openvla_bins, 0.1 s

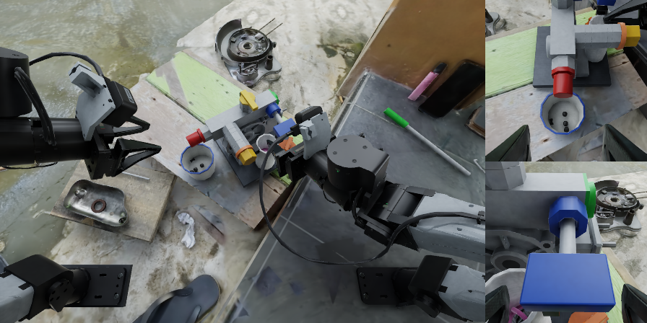R 94 -54 486, -46 -59 67, 86 -49 16, 77. L -162 -41 382, 67 -11 74, 50 79 -34, 50. Camera 692, 0 -39 -92

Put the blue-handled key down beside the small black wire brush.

128 128 128 129 127 128 203 128 128 128 128 128 128 130
